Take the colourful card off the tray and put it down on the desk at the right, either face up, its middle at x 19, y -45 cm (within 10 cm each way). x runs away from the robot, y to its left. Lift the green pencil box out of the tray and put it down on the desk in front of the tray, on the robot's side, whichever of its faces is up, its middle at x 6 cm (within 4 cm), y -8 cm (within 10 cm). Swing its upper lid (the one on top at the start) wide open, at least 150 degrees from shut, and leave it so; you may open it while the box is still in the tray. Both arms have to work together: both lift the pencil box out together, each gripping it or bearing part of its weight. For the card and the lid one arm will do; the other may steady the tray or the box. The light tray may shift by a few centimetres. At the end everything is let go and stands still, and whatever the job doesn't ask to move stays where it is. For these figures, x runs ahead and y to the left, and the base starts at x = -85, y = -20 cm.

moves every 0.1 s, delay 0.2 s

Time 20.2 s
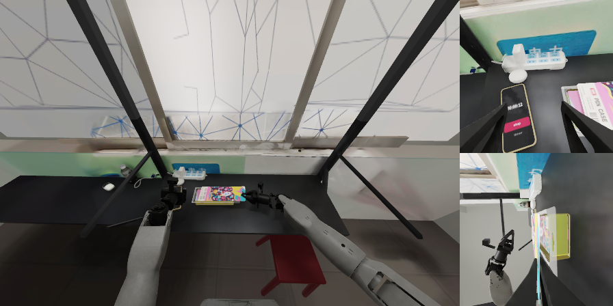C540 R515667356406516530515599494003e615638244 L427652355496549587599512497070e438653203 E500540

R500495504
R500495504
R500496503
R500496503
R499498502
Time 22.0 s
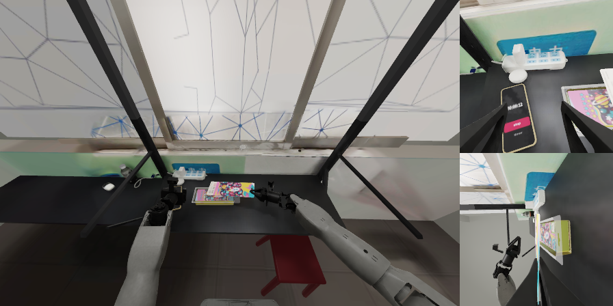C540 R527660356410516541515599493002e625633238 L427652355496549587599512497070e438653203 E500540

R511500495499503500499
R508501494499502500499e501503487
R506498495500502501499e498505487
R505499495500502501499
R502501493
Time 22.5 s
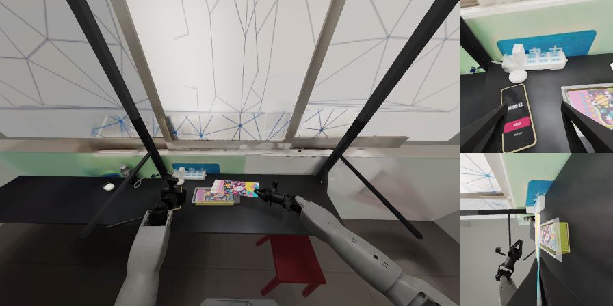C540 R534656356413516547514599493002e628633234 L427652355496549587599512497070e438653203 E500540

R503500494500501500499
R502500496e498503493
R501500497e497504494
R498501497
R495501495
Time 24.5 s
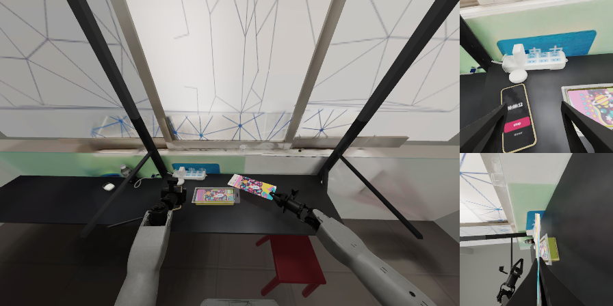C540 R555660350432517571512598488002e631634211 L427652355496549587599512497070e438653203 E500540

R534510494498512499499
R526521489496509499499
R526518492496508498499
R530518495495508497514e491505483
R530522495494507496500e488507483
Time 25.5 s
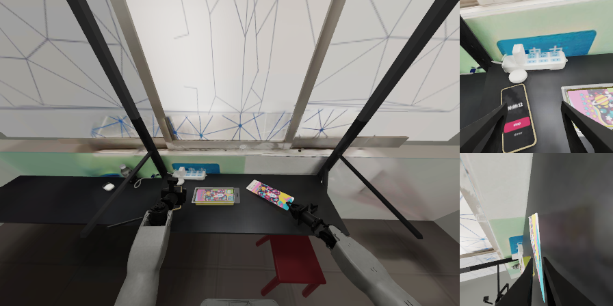C540 R578675344453536581518593469008e627636195 L427652355496549587599512497070e438653203 E500540

R502509505492501496500
R502505500495500498504
R506506495495500497505
R506506494496500497500e495502496
R506500495e493503493
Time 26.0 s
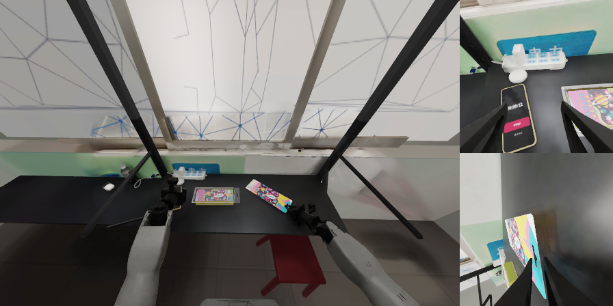C540 R580682343458553574526585454017e625637197 L427652355496549587599512497070e438653203 E500540

R505500494
R503502491
R504501492
R506499494e495502491
R506498495e494502491
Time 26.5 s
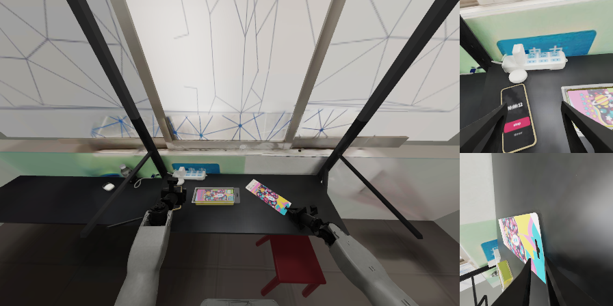C540 R581683340458555573527584452017e623638195 L427652355496549587599512497070e438653203 E500540

R504499497
R499502496
hold
hold
hold
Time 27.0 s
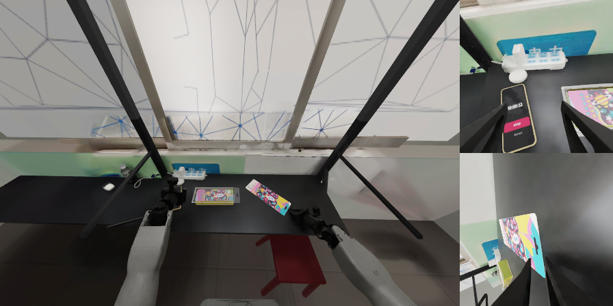C540 R583682339459554573527584453017e623637192 L427652355496549587599512497070e437653203 E500540

hold
R500485498500499499500 L504501501499504500500
R498470495501498499500 L508500503497508501500
R498471497 L506500503497506501500
R488481505503495497500e495504504 L503498504498505501500
R475490509504492495500e491508513 L506499503498506500500
R464487513505490496500 L507501502498507500500
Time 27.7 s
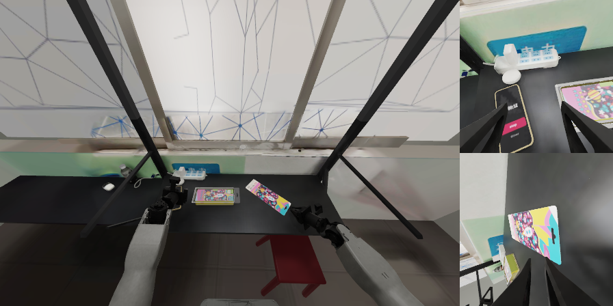C540 R582674337457554572531584455017e624637192 L430652356503552585599512489070e432652204 E500540

R476486512505493498500 L502499502499504501500
R481485514505494497500 L503500503499504501500
R477485514505492495500 L507500503498506500500
R466484514505490495500 L507500503497507500500e477493507
R479486513505494497500 L502498503498504501500e480493505
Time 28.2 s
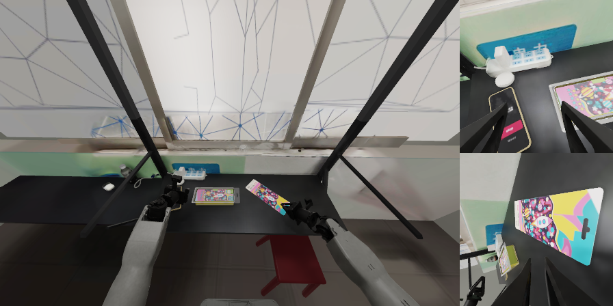C540 R567670341450553569542584467017e622639199 L434653356512555583597512478070e426650206 E500540

R481486514505493496500 L501499503499504502500
R475487513505491495500 L505500503498506501500
R467486514506489495500e491506526 L508501503497507500500
R475487515508488494500e495503526 L506498504497508501500
R478493513508486493500 L508498505497509501500
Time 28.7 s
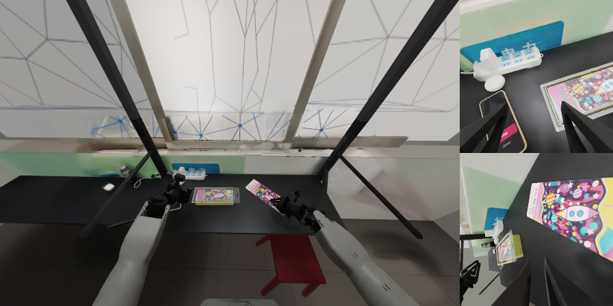C540 R552664346444552564554582481017e622640209 L438653357520558579594511468070e417647210 E500540

R479498510508484492500 L509499505497510501500
R483497512509485491500 L508499505497510501500e470484516
R484496513509486491500 L507498505497510502500e469483517
R482496512509485491500 L506497505497510502500
R482496512508485491500e512486535 L505496507497510502500
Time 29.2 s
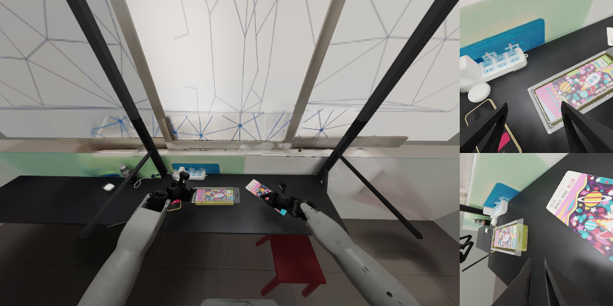C540 R540663350434551555566575510017e622639222 L444654358533564570587508451070e407642216 E500540

R483495513509485491500e514483537 L508497506497510501500
R486493515510485491500 L508498506497510501500
R486493516509485491500 L507497507497510501500
R484495514509485492500 L508497506497510501500e479481522
R481496512509485492500e506480539 L507496507498510501500e480480522
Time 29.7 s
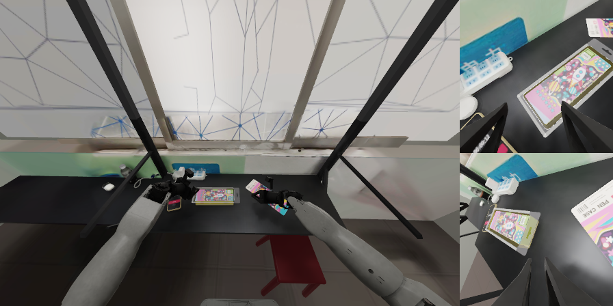C540 R529662353428554543569561539017e626633237 L449654360544568558576506435070e397635225 E500540

R482495513509486491500e506477540 L505496507497510502500
R484494516510485490500e503477542 L504497508497509502500
R483490519511484491500e499477543 L503499506498510501500
R482490519511483491500 L501502505498510501500
R480492517511483491500 L499505504497509502500
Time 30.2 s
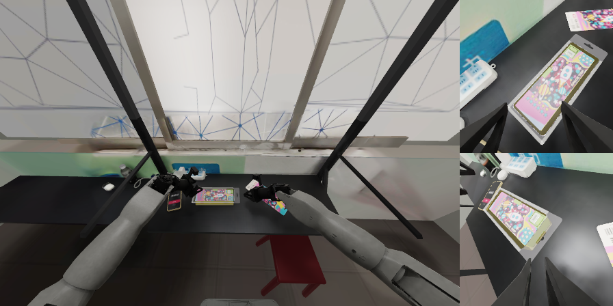C540 R518663355426560530562545564017e626626254 L455654361554571545562502422070e390628235 E500540

R478492516510484492500 L500503505497509501500
R476491515509485493500 L501502505497510501500
R478491515509485493500e488476538 L500503506497510501500e493486520
R479492515510485492500e488474538 L500502506498509501500
R479491516511484491500e485474537 L499501506498509501500
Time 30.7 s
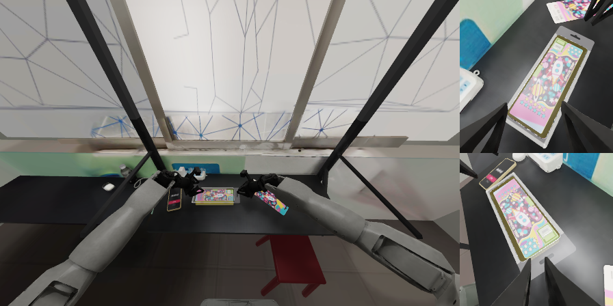C540 R507663358428567518545526585017e621617271 L457658361559575529547497412070e388622243 E500540

R476492518511484492500 L501502505497510501500
R472494517510484493500 L502504505497510501500
R473500514509486494500 L502502505498508500500
R477503512507488494500 L502501505498507500500
R481502510506490496500 L504502503498506500500
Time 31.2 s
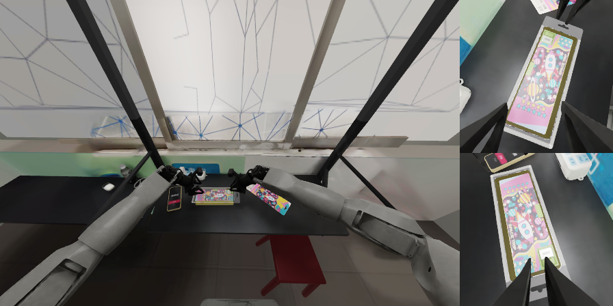C540 R496664363435575510521506598017e613609285 L457660362562577514532492405070e388618251 E500540

R489500508503495498500 L503501504500504500500
R491498508503496498500 L503500503500503500500
R493501506503495497500 L502501501499503500500
R494503507503496497500 L503501501499503500500
R491499505503496499500 L503501502499503500500
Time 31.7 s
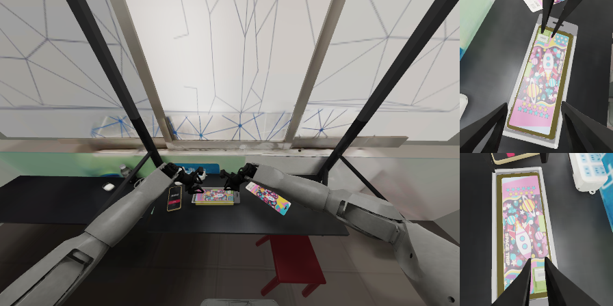C540 R490667365439579507510499600017e605605292 L458661363563578507524490404070e389617256 E500540

R492500504502496499500 L503501502499503500500
R494501505502496498500 L503501502500503500500
R494501506503496498500 L503500501500503500500
R494499505502497499500 L502500501
R497498504 L502500501
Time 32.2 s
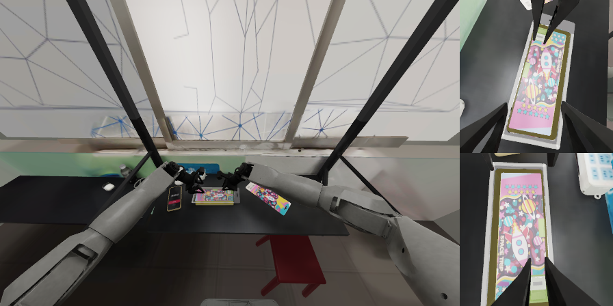C540 R486668366441581505503495600017e601604295 L459662363563578503520488403070e390617258 E500540

R500499503
R501499503
R501499503
R501499502
hold
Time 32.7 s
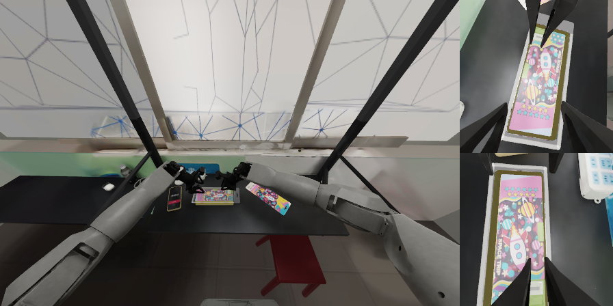C540 R485668367441581505502495600017e600603296 L459662363563578503519488403070e390617258 E500540

hold
hold
R499507500
R499513501499499499500
R499515500
R498512499
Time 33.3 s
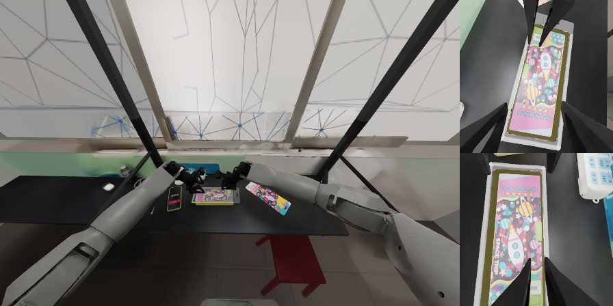C540 R486670368442581505501495600017e599603296 L459662363563578503519488403070e390617259 E500540

R497509499
R499509499
R499510498
R499510497
R499510498
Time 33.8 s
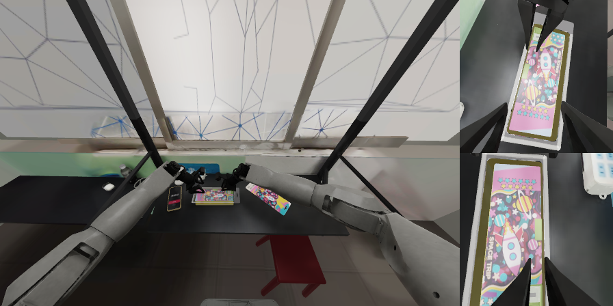C540 R485674368442581504500495600017e597604296 L459662363563578503519488403070e390617259 E500540

R499508498
R499505499
R500505498
R500505498
R501504498
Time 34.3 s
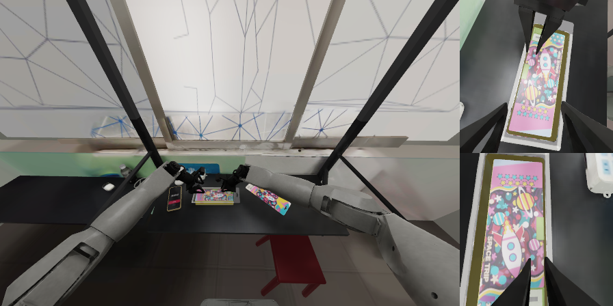C540 R485675368441581504500495600017e596605296 L459662363563578503519488403070e390617259 E500540

R500504498
R500504498
R500504498
R500504498
R500503499499499500505
R500503500499499500505
R501504502499500499513
R502503503500501499511
R503503503500501499511
R504503503500501499507
R504501503500501499505
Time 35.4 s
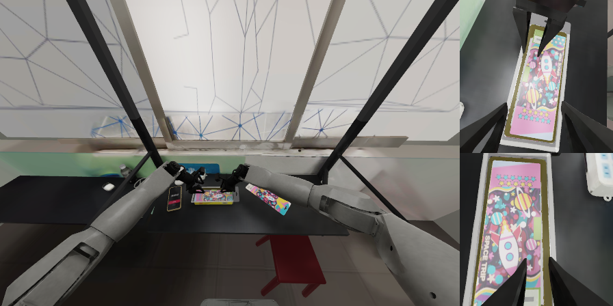C540 R484675368440580503499496600028e595605296 L459662363563578503519488403070e391617259 E500540

R505499502 L500501500
R505491502500500498496 L507506500
R503483500 L514511500
R511485501499500499491 L519513498
R516488503498500501494 L517512498
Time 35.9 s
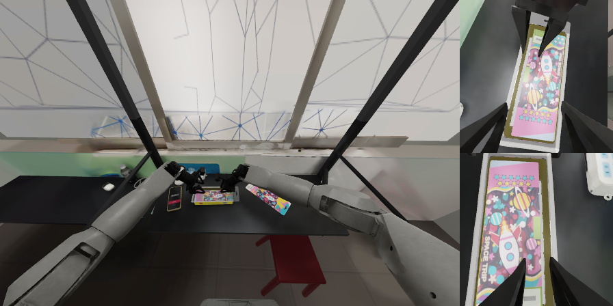C540 R484675367442582502499497600028e596605296 L461664363563578503519488402070e392617259 E500540

R518493504 L512510499
R512495504 L505507500
R508494502499501500494 L504506499
R506493500498500501494 L504505500
R506492500 L505506499
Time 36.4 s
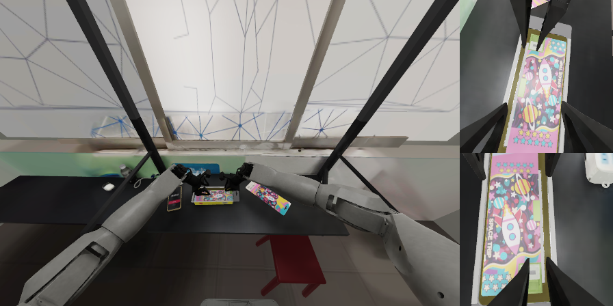C540 R491674368443582501500498600019e600603296 L467667363563578502518488402070e395620260 E500540

R508493503 L506506499
R509493504499500501500 L506506499
R508492502 L506506499
R505492503499500501500 L504505499
R503493504 L501504499
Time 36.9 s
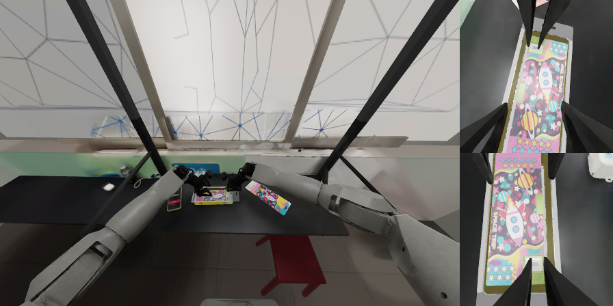C540 R494674367442582499499501600015e602603295 L469669363563578503518489402070e396621260 E500540

R500492503 L499503499
R499493503 L499502499
R499493503 L499502499
R499492503
R500494503
R500496502
hold
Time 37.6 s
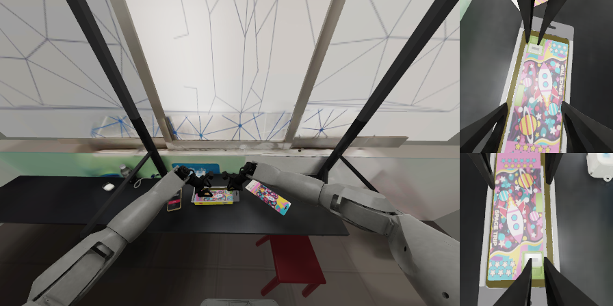C540 R495672368442581498499502600015e602602295 L470670362563578502518488402070e397622260 E500540

hold
hold
R499500501500499500500 L499500499500498500500
R496499502500498500500 L498501499500497500500
R496503503 L498504497
R496508503 L497506499500498500500
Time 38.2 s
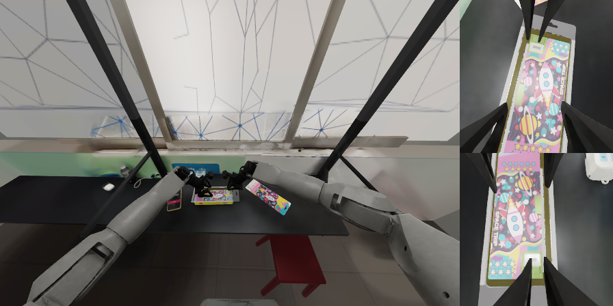C540 R495671368442581498499502600015e602602296 L470671362563578503520488403070e397622259 E500540

R497513499 L498506500
R499513498 L499507500
R499512498 L499506501
R499512498 L500506501
R499512498 L501506501
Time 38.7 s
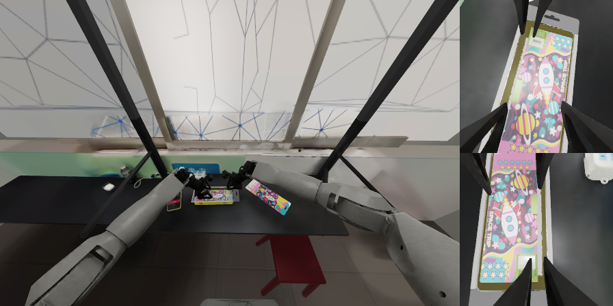C540 R494674370441581497498502600015e600602296 L469674362562578504522488403070e397623258 E500540

R499511498 L502506500
R499511498 L502505501
R499507499 L502503500
R499505499 L502501500
R499503499
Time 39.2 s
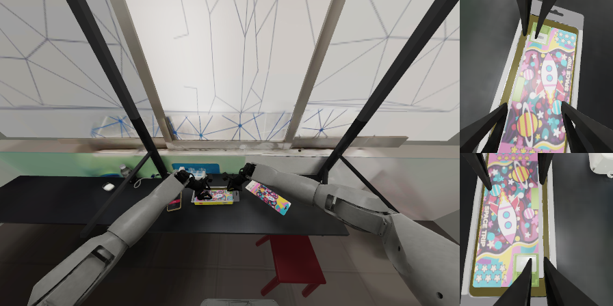C540 R494677369441581497498502600015e599604296 L469676362563578505522488403070e397623258 E500540

R499503499
R499503499
R499503499
R499502499
hold
hold
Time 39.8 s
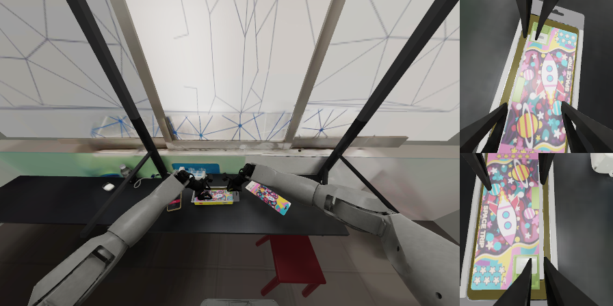C540 R494678369442581497498502600015e599604296 L469676362563578505522488403070e397624258 E500540

hold
R500500501500500500494
R500501501500500500494 L501500500
R499500501500499500494
R499500501 L501501499
R499500501500500500496 L501501497
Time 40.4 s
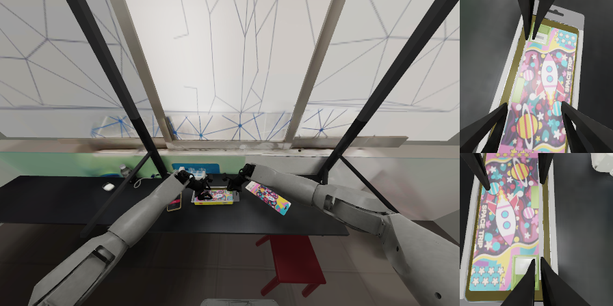C540 R494678370442581497498501600004e598604296 L469676362563578505522488403070e398624258 E500540

L500500494
L500500492
L499500490
L499500492
L499500494
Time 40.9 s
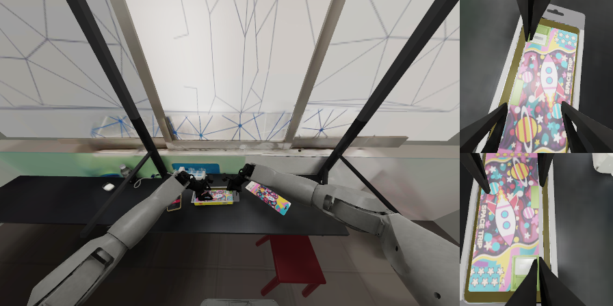C540 R493678369441581496497502600003e598604296 L469676361562578507523490403070e397624257 E500540

R501500502 L500501495
R501500502 L500500495
R501500502 L500500496
R501500503 L500500497
R501500503 L501501497
R501500502 L501501498
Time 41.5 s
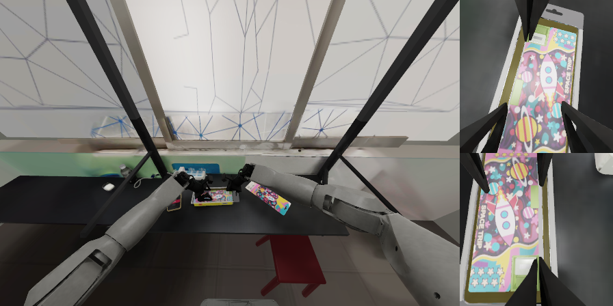C540 R493678368441581496496502600003e598604296 L469676360562578507523490403070e396624256 E500540

R502501502
R501501502 L501498498
L501495498
R501500502 L501493498
R501501502 L501493498
R501501502 L501493497
R501500502 L501491497
R501500502 L501491496
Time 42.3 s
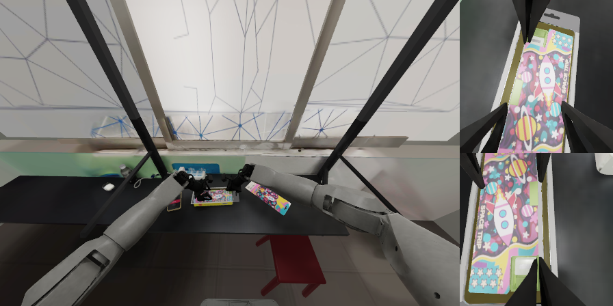C540 R493678368441581496496502600003e598604296 L469674360562578506523490403071e395623255 E500540

R501500502 L501491496
R501500502 L501491495
L501490494
L501490494
L500490493
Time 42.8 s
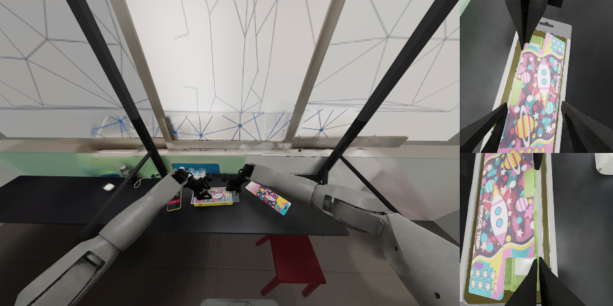C540 R493678368441581496496502600003e598604296 L469668358562578506523489403071e393622255 E500540

L500490492
L500489491
L500490487
L500492485
L499495482
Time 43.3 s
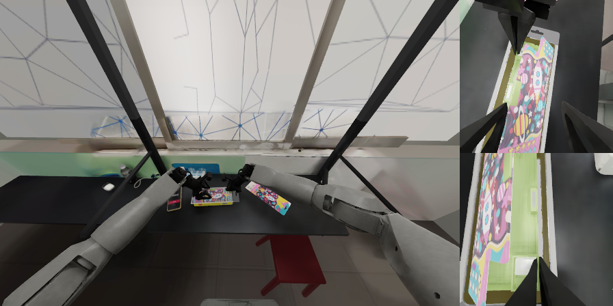C540 R493678369441581496497502600003e598604296 L469662354563578505522488403071e390620252 E500540

R501501500 L499497481
L499498479
R501500499 L498500478
L498503479
L498505483
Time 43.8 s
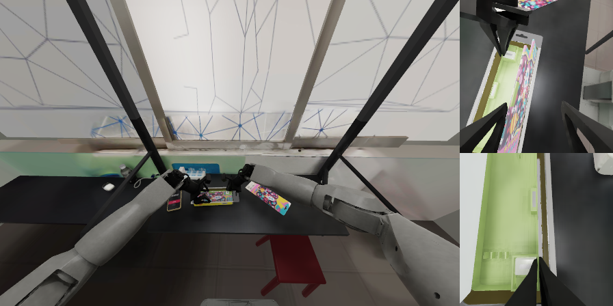C540 R493678369441581497497502600003e598604296 L470657344563577505521488403071e385619246 E500540

R500500497 L497505489
R500500496 L497504496
R500500494 L497500501503499501500
R499499494 L497497502503499501500
R499500496 L496497501503498501500
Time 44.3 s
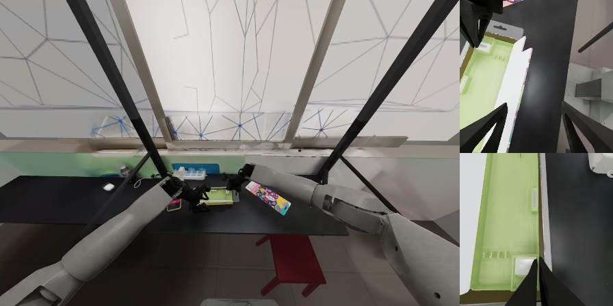C540 R493678370442581499499500600003e598604296 L471660335563577501520485403071e382618240 E500540

R499500496 L496499500503498501500
R498500496 L496499500503498501500
R498500497 L497499501503499501500
R498500498 L496498505503499502500
R498500498 L496498508503498502500
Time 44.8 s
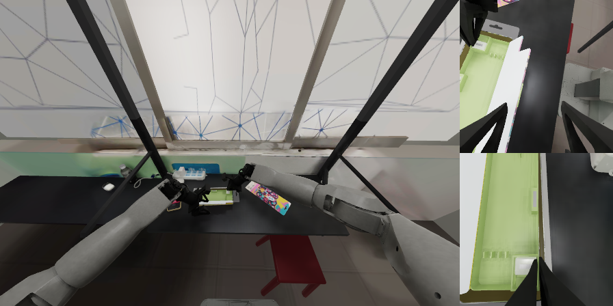C540 R494678370442581498498501600003e598604296 L471659331564577502520485403071e381617237 E500540

R499500499 L496497509503498501500
L497498508503499501500
L496498509503499501500
L496498509503498501500
L498498507
L498498504
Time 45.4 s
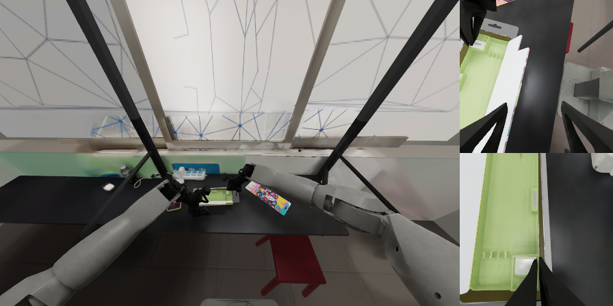C540 R494678369442581498498501600003e598604296 L470659332563578503521486403071e380617237 E500540

L499499502
hold
L497496516501500500481
L495492529501500500481
L496490530501499500491
